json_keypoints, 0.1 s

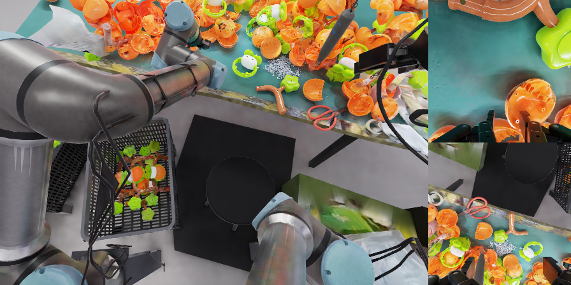R 372 -375 1140, 45 0 -89, 2 100 1, 88. L 810 -16 806, 54 -14 -83, 39 91 10, 36. Camera 82 -12 1490, 39 -6 -92, -8 -100 3
{"right": {"points": [317.4, -374.9, 1247.4, 370.4, -428.4, 1139.6, 372.7, -320.8, 1141.0]}, "left": {"points": [745.1, 0.9, 905.4, 820.5, 9.7, 808.4, 798.7, -41.2, 802.8]}}

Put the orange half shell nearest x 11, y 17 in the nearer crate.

{"left": {"points": [750.7, 1.4, 878.2, 827.6, 9.3, 782.3, 804.9, -41.5, 776.2]}}
